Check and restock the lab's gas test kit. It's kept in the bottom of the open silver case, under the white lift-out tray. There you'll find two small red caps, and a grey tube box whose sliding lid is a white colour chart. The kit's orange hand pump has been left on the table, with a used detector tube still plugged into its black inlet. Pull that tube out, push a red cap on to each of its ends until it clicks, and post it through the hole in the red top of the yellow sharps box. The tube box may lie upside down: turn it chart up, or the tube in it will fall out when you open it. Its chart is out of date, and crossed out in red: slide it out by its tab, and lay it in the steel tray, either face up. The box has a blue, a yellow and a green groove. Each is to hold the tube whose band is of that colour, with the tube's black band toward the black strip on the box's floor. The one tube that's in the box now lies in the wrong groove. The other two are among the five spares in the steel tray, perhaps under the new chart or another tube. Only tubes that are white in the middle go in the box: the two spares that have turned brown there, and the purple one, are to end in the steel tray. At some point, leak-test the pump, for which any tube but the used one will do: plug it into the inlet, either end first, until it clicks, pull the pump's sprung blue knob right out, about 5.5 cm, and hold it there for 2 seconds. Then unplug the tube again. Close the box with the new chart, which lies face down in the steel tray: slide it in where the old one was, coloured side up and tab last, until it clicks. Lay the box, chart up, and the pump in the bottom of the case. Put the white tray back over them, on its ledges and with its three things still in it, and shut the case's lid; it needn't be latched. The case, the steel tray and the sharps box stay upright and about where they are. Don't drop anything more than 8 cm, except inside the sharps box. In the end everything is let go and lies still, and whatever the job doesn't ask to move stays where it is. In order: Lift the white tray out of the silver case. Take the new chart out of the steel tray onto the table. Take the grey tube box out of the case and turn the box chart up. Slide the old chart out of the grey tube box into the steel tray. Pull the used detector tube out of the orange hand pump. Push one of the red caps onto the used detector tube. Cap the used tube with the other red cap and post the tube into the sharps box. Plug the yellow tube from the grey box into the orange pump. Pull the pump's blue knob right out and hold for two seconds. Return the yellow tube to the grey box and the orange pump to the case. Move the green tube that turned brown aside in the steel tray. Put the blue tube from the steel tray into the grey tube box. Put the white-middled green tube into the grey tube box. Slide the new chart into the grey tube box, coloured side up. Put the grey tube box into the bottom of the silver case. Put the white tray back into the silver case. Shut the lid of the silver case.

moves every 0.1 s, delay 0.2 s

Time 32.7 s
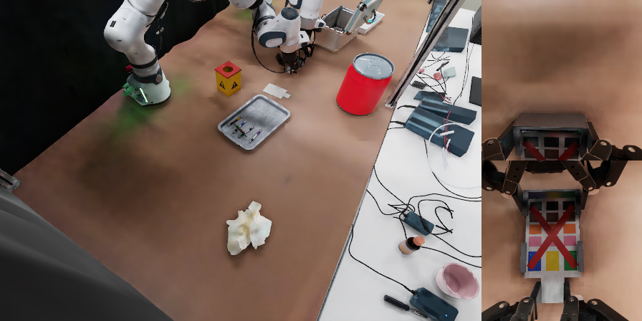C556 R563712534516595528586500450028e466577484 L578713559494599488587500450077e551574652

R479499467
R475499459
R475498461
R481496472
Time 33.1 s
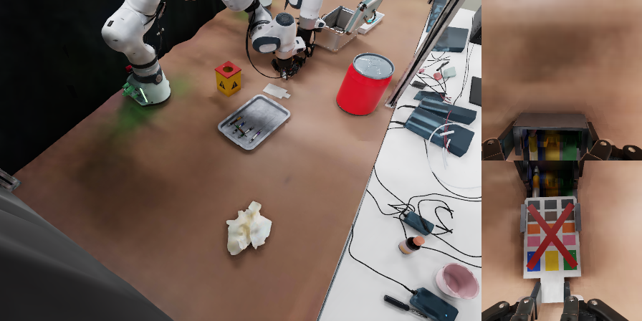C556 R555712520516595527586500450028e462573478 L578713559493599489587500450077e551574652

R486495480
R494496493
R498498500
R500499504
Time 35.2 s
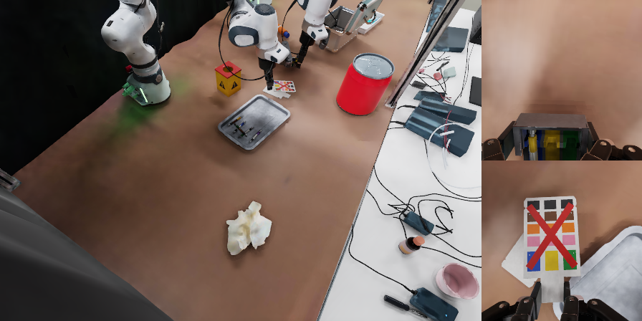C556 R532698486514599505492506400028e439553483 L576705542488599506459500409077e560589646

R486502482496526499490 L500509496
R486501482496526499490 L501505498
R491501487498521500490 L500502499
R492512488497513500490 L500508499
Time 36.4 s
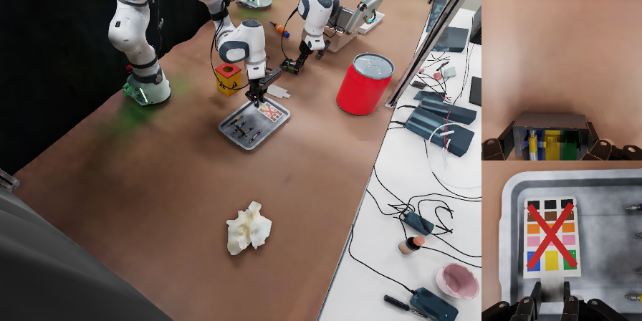C556 R523711474513599489433500426028e445556487 L576713541488599507450500413077e562597643

R500500499499500500518
R500500500500500500518
R500500500500500500512
hold
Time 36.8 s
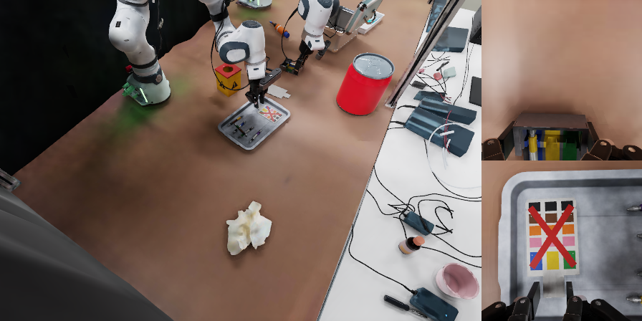C556 R523711474513598488433500426044e445556487 L576713540488599507450500413077e562597642

hold
hold
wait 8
L500502500500500500514
L500502500500500500511
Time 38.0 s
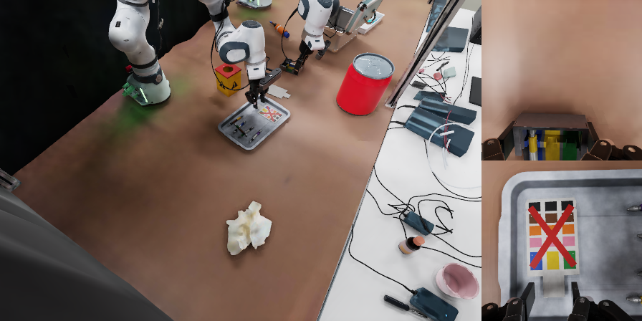C556 R523711474513598488433500426046e445556487 L576713540488599507450500413077e562597642

L500502500500500500511
L500500500500500500506
L500487500
L500479501
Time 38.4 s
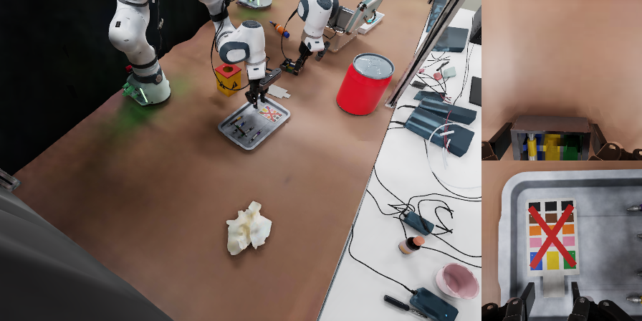C556 R523711474513598488433500426046e445556487 L576715540488599507450500413087e562597643

L497474519500502499473
L493475536499505499473
L490482558497509499475
L489489567497510499485
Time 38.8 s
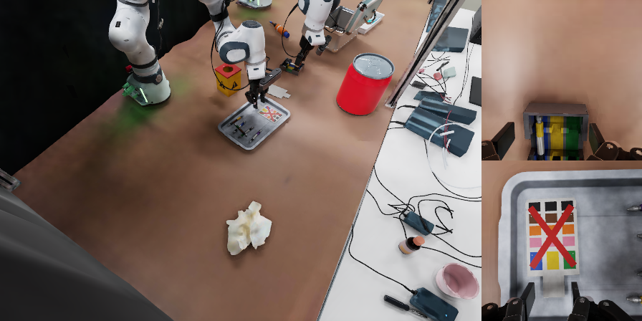C556 R523711474513598488433500426046e445556487 L575706546490599507447501415075e561587648

L488496573497511499494
L487495570497511499500
L488492569497511498500
L488492569497511498500
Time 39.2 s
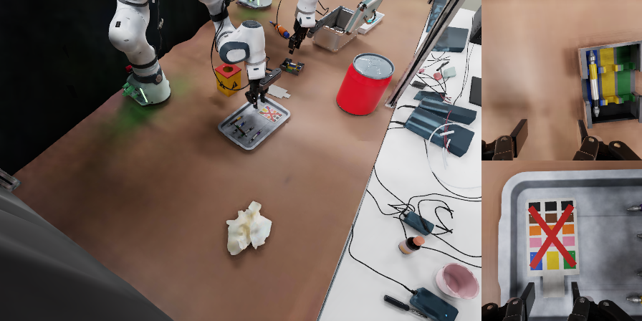C556 R523711474513598488433500426046e445556487 L571702574492600505434499425059e557565664

L488492569497511498500
L488492569497510499500
L488492569497510498500
L488493569497511498500
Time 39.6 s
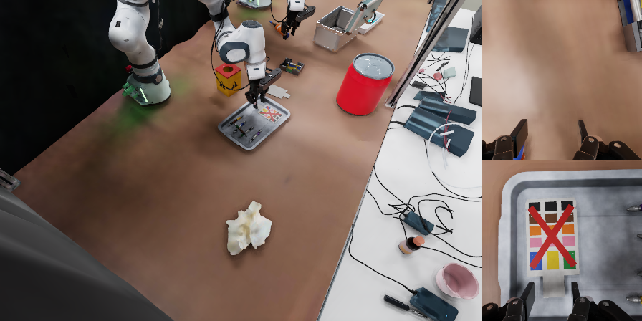C556 R523711474513598488433500426046e445556487 L566699602496600503423499437059e549551682

L488493566498510498500
L490493562498509498500
L493495543499507499500
L494497528499504499500
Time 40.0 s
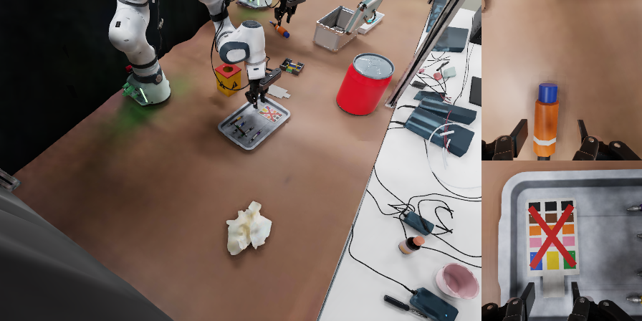C556 R523711474513598488433500426046e445556487 L561696629499600501414500449059e537544700

L498499510
L500500505
hold
hold
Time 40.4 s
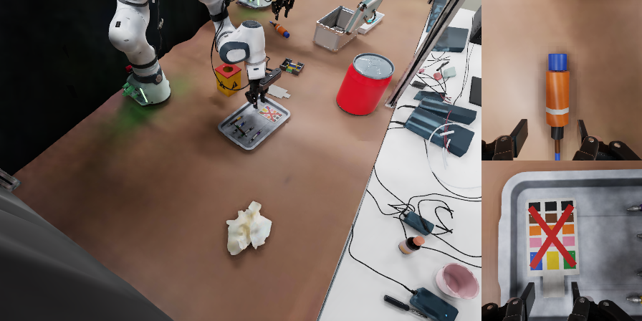C556 R523711474513598488433500426046e445556487 L560695635500600500412500452059e532543707

hold
L501508497500500500494
L502515493500500500494
L504527488500500500495
L505531485
L504527489
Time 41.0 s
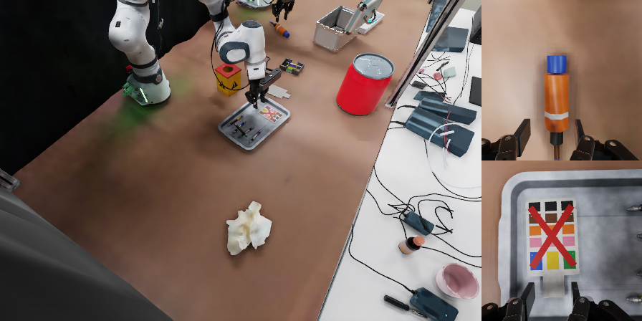C556 R523711474513598488433500426046e445556487 L561700633500600500412500452053e537544701

L502520494
L501513499
L500512500
L500508499
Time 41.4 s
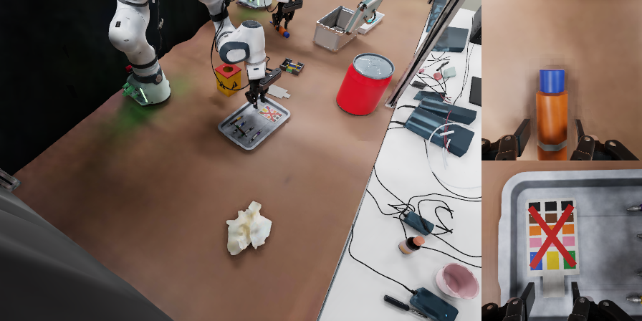C556 R523711474513598488433500426046e445556487 L562709631500600500412500452053e547547689

L501503498
L500500499500500500460
L500500500500500500460
L500500501500500500460
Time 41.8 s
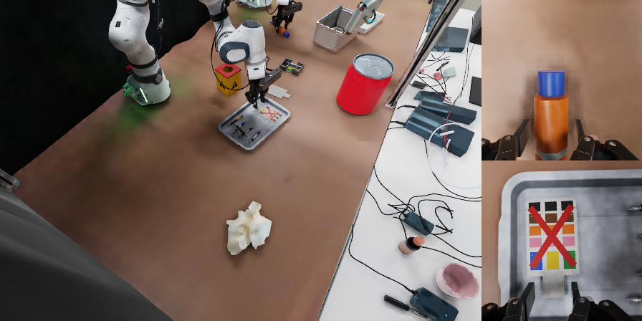C556 R523711474513598488433500426046e445556487 L562712630500600499412500452051e549548687

L500500500500500500460
L500500500500500500463
L500500501500500500463
R499491501 L500491500500500500463
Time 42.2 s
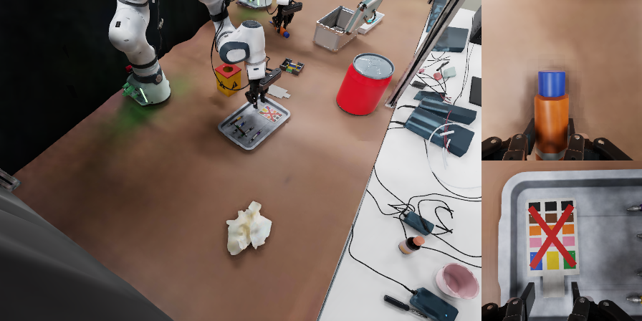C556 R523711474513598488433500426046e445556487 L562712630500600499412500452037e548548688

R498483502 L500483500
R503469513500498500500 L503465492498498501490
R508462523501496501500 L504456485495496502490
R519462540502494501500 L510461462487491506490
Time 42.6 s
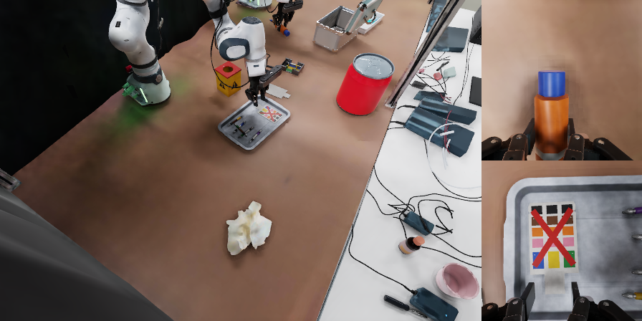C556 R523704475513598488434500425046e440553488 L562705629500600498413499451037e544546692

R527467549503492502500 L516473445481487509490
R532472555505491501500 L520483434479486512490
R532471553506491501500 L519483435479485512490
R531469551508491500500 L517477433479486513490
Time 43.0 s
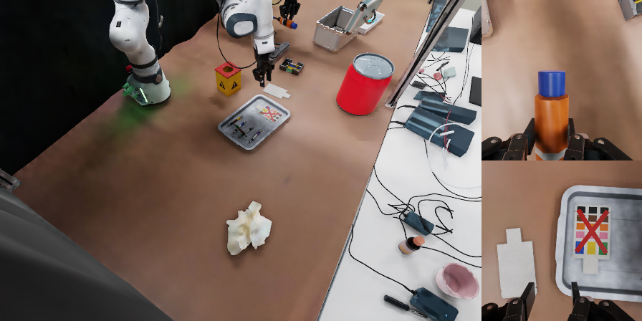C556 R533689494513599493442502418046e434550491 L569692610492596475424478439037e539545697

R530470553509491501500 L518477434479486514490
R531471554512491500500 L521478432479487516490
R532471553513491500500 L522478434480488516490
R532470553515490499500 L520477435481489517490
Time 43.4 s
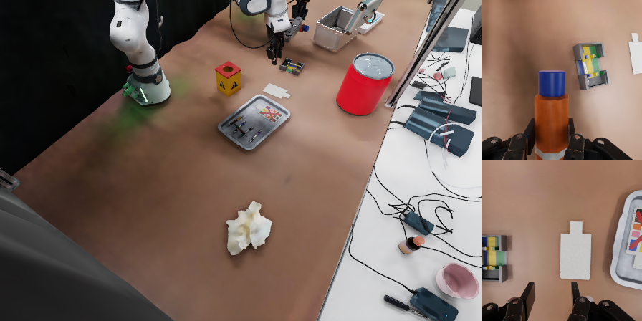C556 R546675516514599507454512412046e436551493 L577682583483582445446446436037e548548688

R532469554516490498500 L520477435481489518490
R531471551518491497500 L520479439482490517490
R529473548518491498500 L520481442483492516490
R521481534513493498500 L513486459489495512490
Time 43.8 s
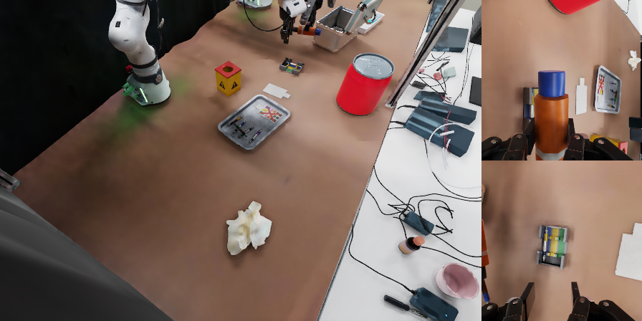C556 R558662539515594530466533412046e442554494 L585673557475558423473419448037e559554680

R515487523508496499500 L509491473493497508490
R505496509504499499500 L503495490497498503490
R502499505 L501496495
hold
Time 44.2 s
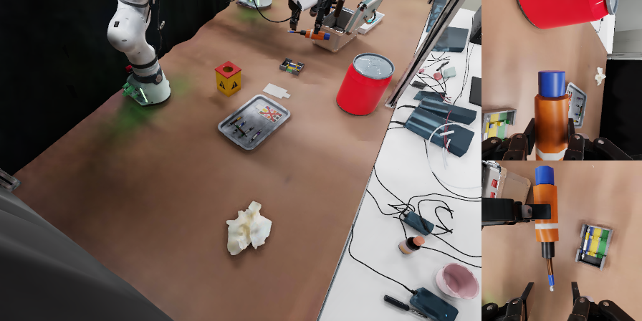C556 R564656549514590542473545415046e446556493 L589669545473545415486411457037e566559675

hold
hold
hold
hold
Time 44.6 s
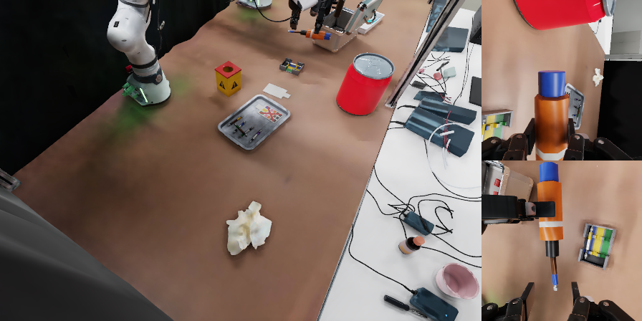C556 R565656549514589543473545415046e446557493 L589669545473546415486411457037e566559675

hold
hold
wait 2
R502507503499499498486
R504515507499499496486
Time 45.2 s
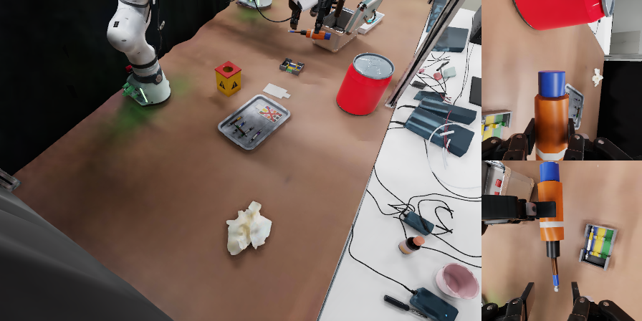C556 R565657549514589543473546415046e447557493 L590668545473545415486411457037e566559675

R507525512498500494488
R508529514497500492500
R507523511497500494500
R504517507
